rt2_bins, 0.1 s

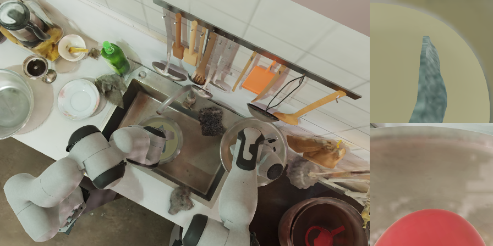R 610 -308 286, 39 35 -85, 70 -72 2, 66. L 446 66 67, 21 -37 -90, 46 -78 43, 5. Camera 364 -106 1629, 13 6 -99, 45 -89 0

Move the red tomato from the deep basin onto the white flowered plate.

0 127 127 135 128 128 128 44 128 128 128 128 128 128 255
